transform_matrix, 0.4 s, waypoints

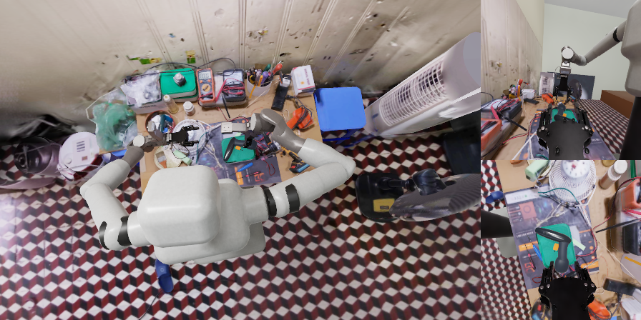R 311 -202 166, 6 23 -97, 97 -24 0, 53. L 353 16 233, -13 -96 23, -98 16 12, 58. Camera 2 -115 1295, 19 -4 -98, -19 -98 0
right matrix: 0.233 0.971 0.060 0.311 0.942 -0.241 0.234 -0.202 0.241 0.002 -0.970 0.166; gripper: 0.053
left matrix: 0.157 -0.979 -0.127 0.353 0.212 0.159 -0.964 0.016 0.965 0.124 0.232 0.233; gripper: 0.058

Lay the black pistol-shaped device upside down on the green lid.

done
